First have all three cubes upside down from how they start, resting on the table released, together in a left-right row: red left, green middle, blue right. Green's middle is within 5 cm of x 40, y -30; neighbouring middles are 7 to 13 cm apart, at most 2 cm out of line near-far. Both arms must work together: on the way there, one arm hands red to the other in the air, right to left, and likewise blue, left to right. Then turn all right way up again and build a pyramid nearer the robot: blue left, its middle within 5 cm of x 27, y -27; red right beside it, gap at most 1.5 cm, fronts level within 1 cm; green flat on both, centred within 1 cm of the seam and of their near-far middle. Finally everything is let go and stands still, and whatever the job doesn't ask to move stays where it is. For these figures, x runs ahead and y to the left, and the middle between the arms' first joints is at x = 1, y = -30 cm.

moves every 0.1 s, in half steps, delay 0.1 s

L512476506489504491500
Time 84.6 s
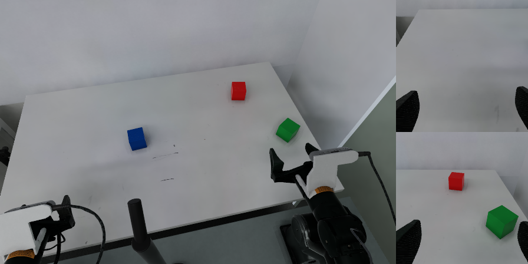C554 R556633336485524596599499515094 L409643305480541589597498523094

L524452513477508482500
L532424528471510476500
L536396548475510476500
L541398572472508478500
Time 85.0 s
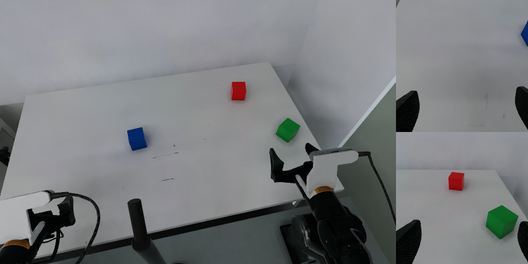C554 R556633336485523596599499515094 L413638307488559580598493519094

L546408585469506478500
L546428592474500484500
L545444591479498491500
L543456585483498493500
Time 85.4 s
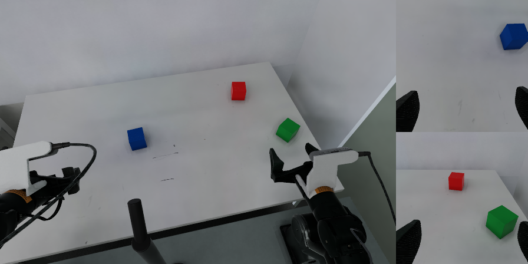C554 R556633336485523596599499515094 L420628319497575567597486519094

L545468584485498496500
L547476584486498498500
L548480581487496499500
L548488579488496501500
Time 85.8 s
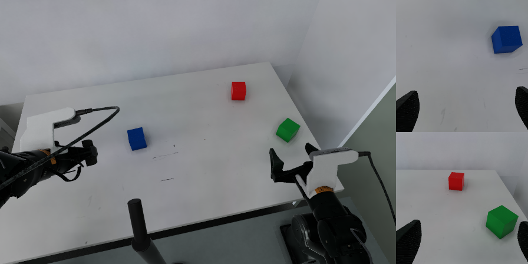C554 R556633336485523596599499515094 L428629331498583555597488522094

L552490576491496501500
L551494572492496503500
L552500566495496503500
L552506563495496503500
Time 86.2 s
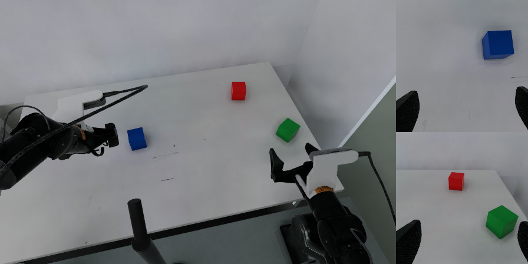C554 R556633336485523596599499515094 L437633342496588547597492524094

L550506560496496505500
L548510557498496504500
L545512554499496506500
L542510549
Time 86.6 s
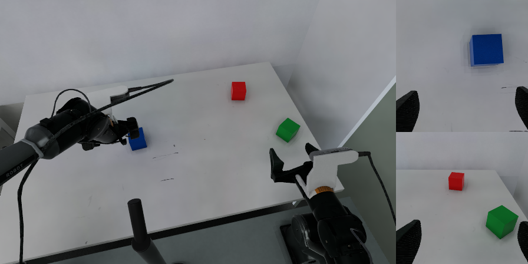C554 R556633336485523596599499515094 L445641351492591540596496526094

L530494535505498504500
L521488529507498503500
L516486530508500501500
L514486530508500501500
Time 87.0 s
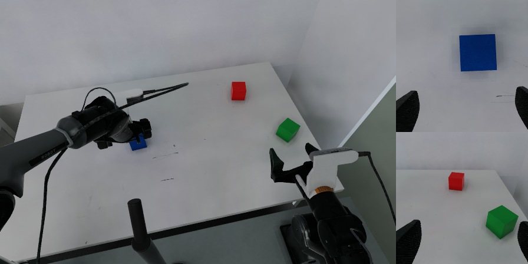C554 R556633336485523596599499515094 L449648355490592537596500527094

L511480526510500500500
L512474524510500500500
L511470522512500499500
L511468522512500499500
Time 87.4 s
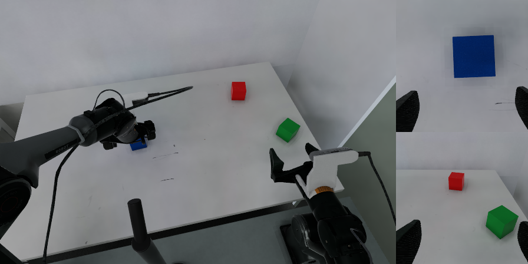C554 R556633336485523596599499515094 L450653357489593536596501527094

L508466521512498499500
L508466521510498500500
L509464520510500500500
L507458517512500499500
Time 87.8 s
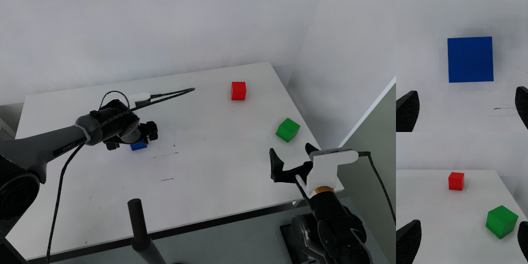C554 R556633336485523596599499515094 L451655358488593535596501528094

L505454514512500499500
L503452515512500499500
L502452513512500499500
L502452513512500499500
L502450513512500499500
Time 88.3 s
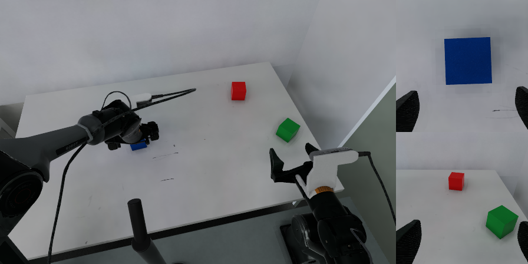C554 R556633336485523596599499515094 L452655359489593536596501528094

L501456509510500500500
L501468504507500500500
L498484501
L497494500
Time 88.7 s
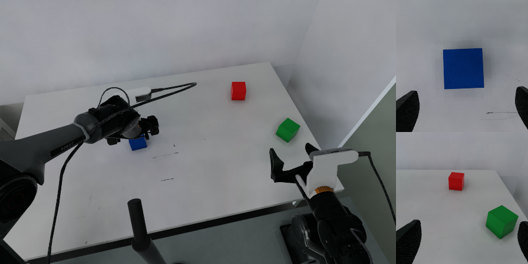C554 R556633336485523596599499515094 L452650360489591540596500527094

hold
hold
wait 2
R493492500492500513500 L498528514
R484484499486500525500 L494554526
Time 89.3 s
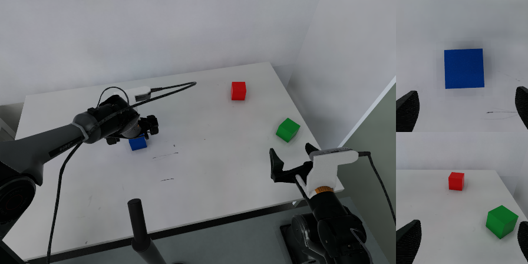C554 R556633336485524596599500515094 L452650360489591540596500527094

R484480499486500525500 L496554525
R478468501486498532500 L494564529497500500476
R474464501482500537500 L490572531497498500476
R470458502478500542500 L490570531500498500489
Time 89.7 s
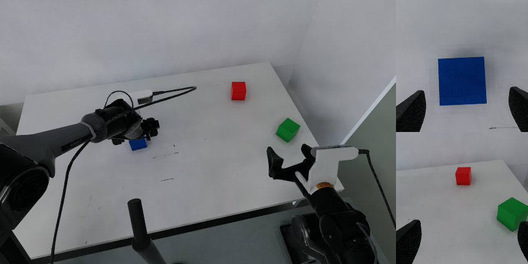C554 R553631336481531593598516515094 L451660364489591539596500527071

R464456501475498545500 L494558529
R460454502476496546500 L497534520502500499460
R456454504476496546500 L498520511500500497460
R453454504474496546500 L499510508500500497460
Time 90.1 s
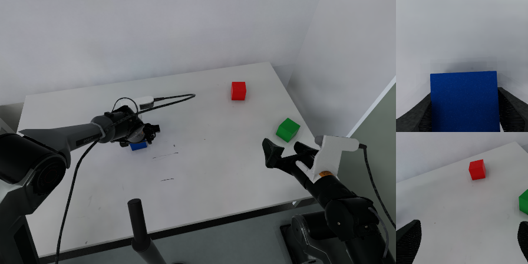C554 R548625336471537588591541512094 L450667367488591540596501527047

R452452505474496546500 L499506506500500497460
R449450504474494546500 L501488504502502496460
R446448504474494546500 L501468502504504495460
R448450503476492542500 L507442500507508490490
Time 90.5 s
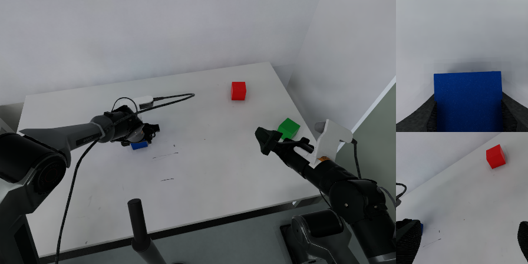C554 R541619337461542582578562506094 L450666368489591540596500527047

R451452503476492539500 L510418497512512486490
R455458502479492532500 L511420495512512486490
R460458502482492530500 L513422491514514485490
R460458502484492529500 L516422488514516482490
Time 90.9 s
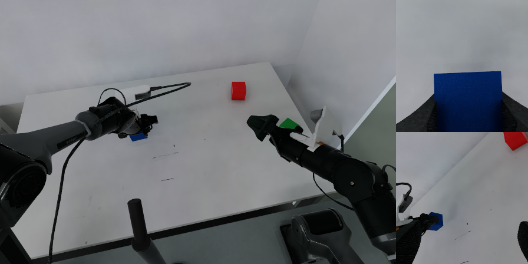C554 R534613338451543576566575500094 L452652368498588547598492520047

R458456500482492530500 L522418489516518481490
R466464497487492524500 L519440496514514485490
R463462497486492525500 L523438498516516484490
R459458497482490527500 L525430497519518482490
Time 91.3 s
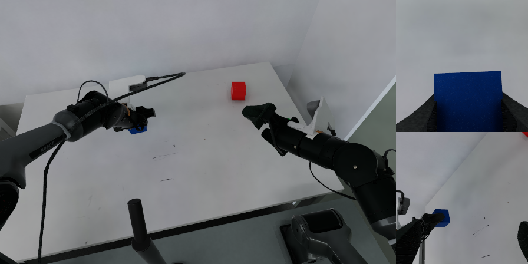C554 R530609339445543572558582496094 L454641366507585552598485511047

R454452498480490531500 L529418496521520478490
R449448497480488534500 L533410498524520475490
R448446495478486535500 L534408500526520474490
R448446493480486534500 L533414501526520474490
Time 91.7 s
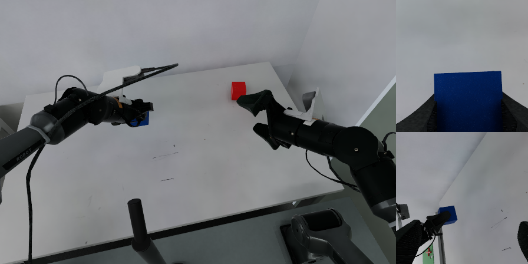C554 R525603342438541567546588488094 L458628363522579557597474498047

R443438492478482538500 L536402502529522472490
R438430495474482543500 L540390501534524469490
R432420494472478547500 L543378502535524466490
R432414494473478548500 L543372502536524465490
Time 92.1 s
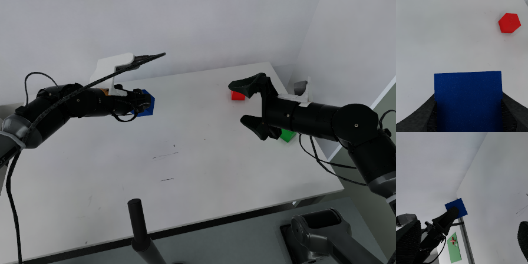C554 R518595344428537559530593478094 L464614361542567561591463479047

R433410491473476548500 L542372500535524463490
R433408489473474548500 L542370500535524463490
R435404487473472548500 L540370498534524461490
R437400483474470550500 L540368498533524460490
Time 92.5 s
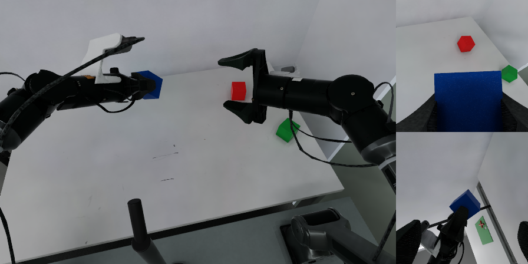C554 R510586349418529550512593466094 L471596359561549562579456457047

R440398484474468550500 L539370497531526461490
R442392480475466552500 L538370495530526459490
R448390478478466552500 L539372492529528458490
R453388475480464551500 L537376493526528457490
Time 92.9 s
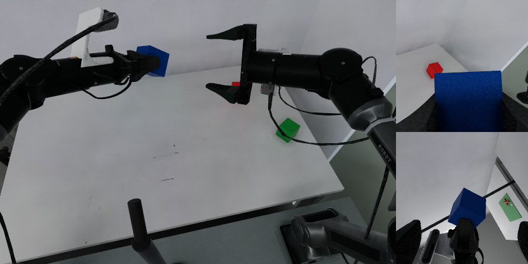C554 R502576354410518540496587452094 L476577357577528558564455437047

R459392470483464549500 L534388496523526459490
R465396464486464546500 L529396496519526462490
R475414454494470536500 L520426501511518467490
R485428447501474526500 L511452505504510475490
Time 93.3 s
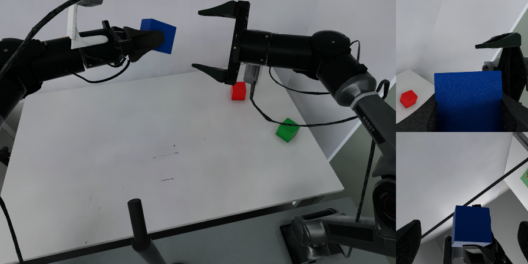C554 R498568359406506533485580441094 L481564355586512549549457424047

R491438443505478521500 L504470509499504478490
R492442440508478519500 L503474510498502480490
R493442441507478517500 L503474510498502480490
R493444441507478517500 L503474510498502480490
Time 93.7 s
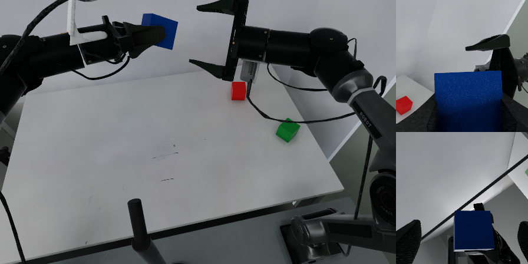C554 R497567359405504531484579441094 L481563355587511548548457424047

R493450446506482515500 L502476506497502482490
R496464456505486511500 L502478503498502484490
R498478472503490508500 L502480499499502488490
R498490487502494503500 L502486499500500493490
